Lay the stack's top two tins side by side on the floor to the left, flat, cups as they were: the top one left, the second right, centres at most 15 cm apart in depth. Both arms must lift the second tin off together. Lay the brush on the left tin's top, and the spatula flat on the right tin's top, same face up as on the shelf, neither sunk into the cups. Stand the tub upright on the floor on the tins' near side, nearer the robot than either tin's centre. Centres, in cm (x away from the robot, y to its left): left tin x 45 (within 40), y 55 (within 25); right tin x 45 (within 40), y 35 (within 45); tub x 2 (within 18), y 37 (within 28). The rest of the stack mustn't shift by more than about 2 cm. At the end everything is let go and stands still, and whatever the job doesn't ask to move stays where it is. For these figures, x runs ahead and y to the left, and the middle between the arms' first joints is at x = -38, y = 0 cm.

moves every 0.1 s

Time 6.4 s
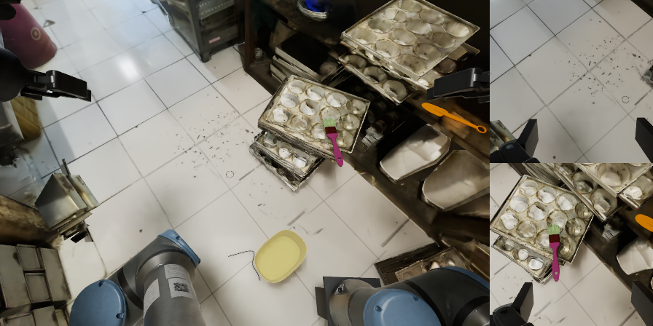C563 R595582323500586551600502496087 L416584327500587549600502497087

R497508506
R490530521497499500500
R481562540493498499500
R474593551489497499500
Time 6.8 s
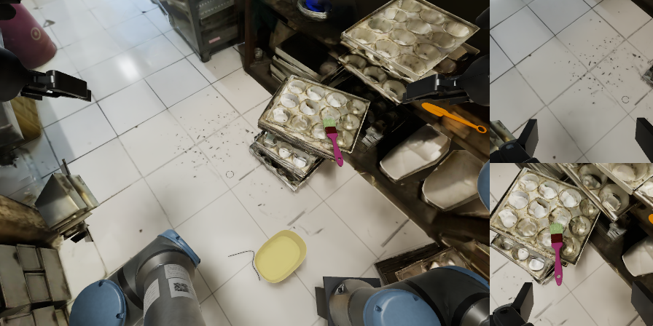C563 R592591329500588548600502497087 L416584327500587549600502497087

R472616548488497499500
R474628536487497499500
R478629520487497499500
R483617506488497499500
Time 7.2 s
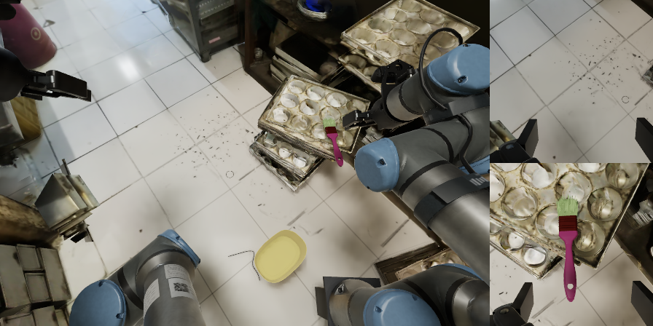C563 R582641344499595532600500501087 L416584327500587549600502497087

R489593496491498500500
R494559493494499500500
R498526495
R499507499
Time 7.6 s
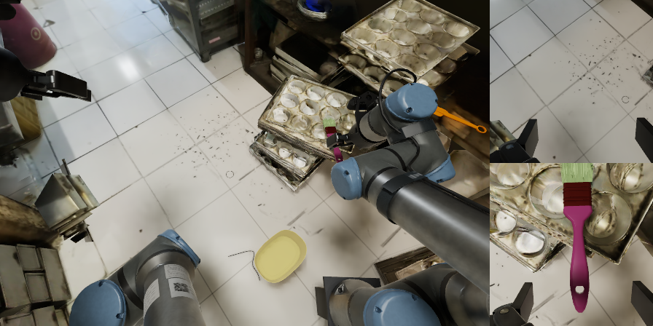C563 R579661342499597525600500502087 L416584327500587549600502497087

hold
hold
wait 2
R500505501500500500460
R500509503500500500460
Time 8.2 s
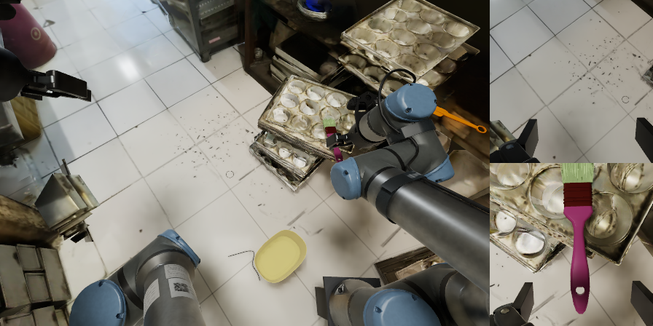C563 R579662343499597525600500502079 L416584327500587549600502497087

R501513503500500500460
R501512503500500500475
R501511502500500500490
R500509502
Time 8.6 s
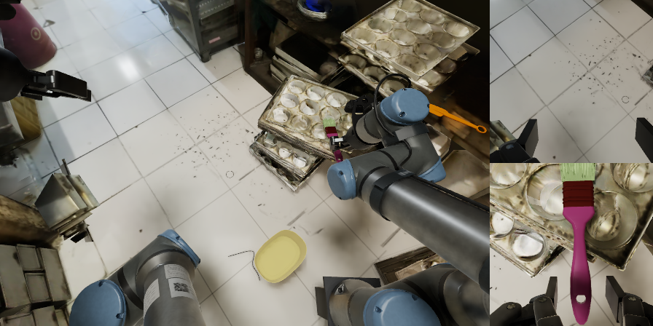C563 R579666344499597526600500502046 L416584327500587549600502497087

R500508502
R500507501
R501507501
R501506501
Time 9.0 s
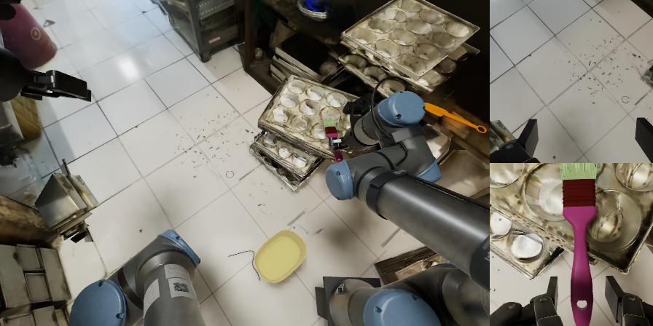C563 R579668345499597526600500502046 L416584327500587549600502497087

R501506501
R500505501
R500505500
R500505501
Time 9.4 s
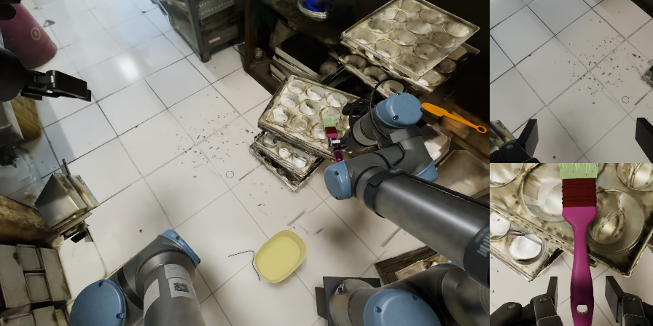C563 R579670345499597526600500502046 L416584327500587549600502497087

R501505500
R501504501
R501503500
R500503501
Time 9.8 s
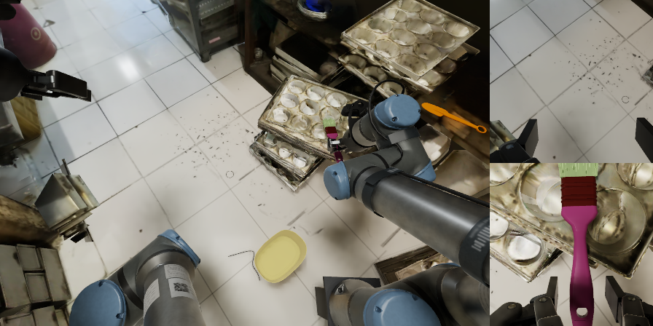C563 R580671345499597526600500502046 L416584327500587549600502497087

R500503501
R500503500
R500503500
R500503500
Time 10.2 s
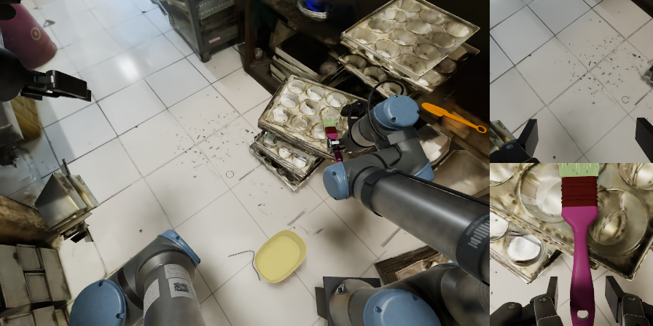C563 R579672346499597526600500502046 L416584327500587549600502497087

R500504501
R501503500
R501503500
R501503500
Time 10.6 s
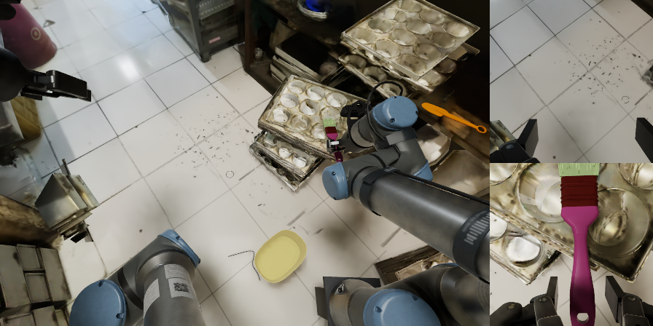C563 R580673346499597526600500502046 L416584327500587549600502497087

R500503500
hold
hold
hold
hold
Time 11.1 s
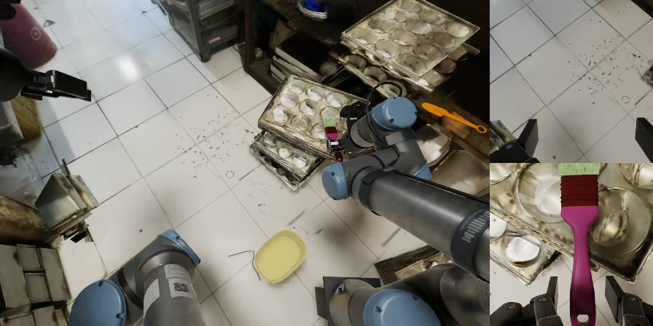C563 R580673346499597526600500502046 L416584327500587549600502497087

R500500500500499500460
R500500500500499500460
R500500500500499500460
R500500500500500500470
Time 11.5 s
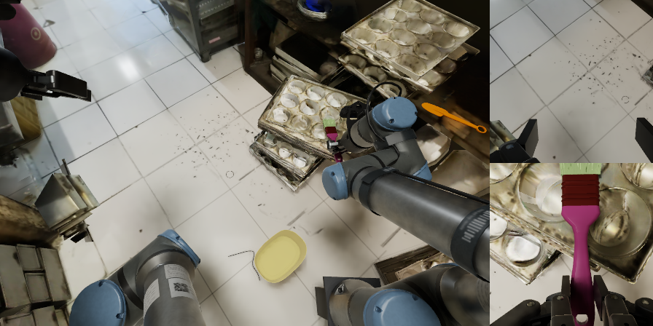C563 R579673346499597526600500503024 L416584327500587549600502497087

R500500500500500500476
R500500500500500500476
R500500500500500500476
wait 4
R499496504500502499490
R498491508501503499490
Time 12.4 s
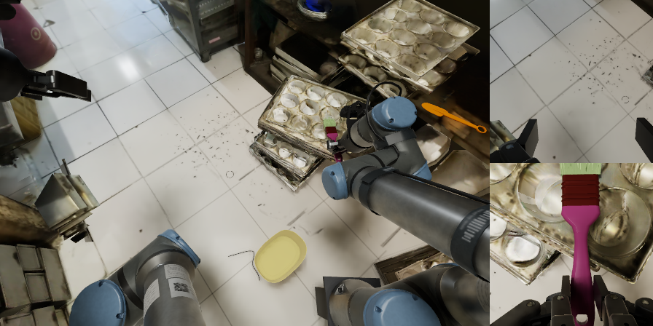C563 R579673346500597525600500502024 L416584327500587549600502497087

R496487512501504499490
R496486512502504500490
R496489509501503500490
R496494511501504500490
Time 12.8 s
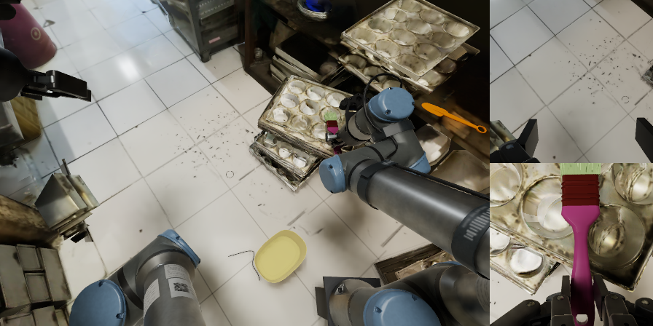C563 R578669350501596527600499497024 L416584327500587549600502497087

R495498513501505499490
R494500517502506499490
R494500516502506499490
R494500517502506500490
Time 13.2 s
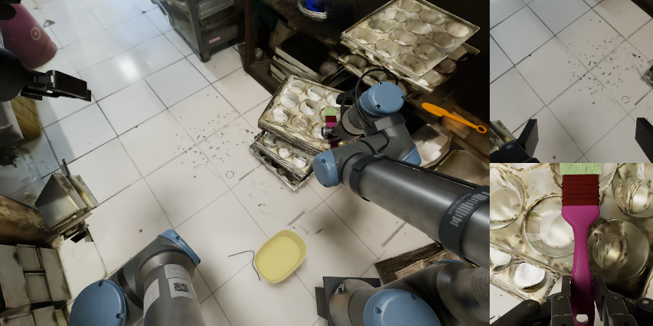C563 R576669355504596528599499490024 L416584327500587549600502497087

R495500516501506500490
R495500516501506499490
R496500512501505499490
R495500512501505499490
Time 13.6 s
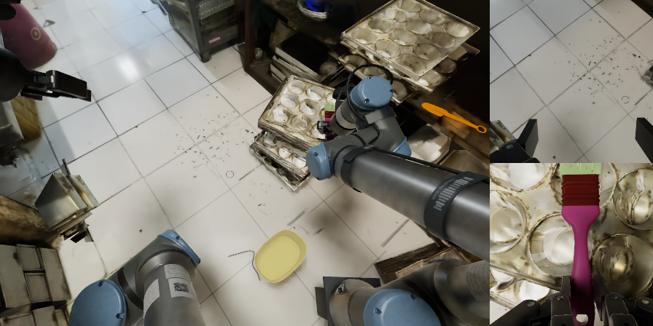C563 R575670360507595529599498483024 L416584327500587549600502497087

R495500513502505500490
R494500517502506500490
R494500516502506499490
R494500517501506499490
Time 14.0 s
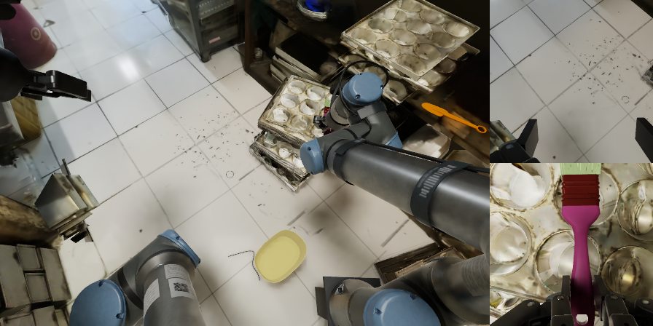C563 R573670365509595530597498477024 L416584327500587549600502497087

R494500516501506499490
R495500516501506500490
R496500512501504500490
R496500512501504499490
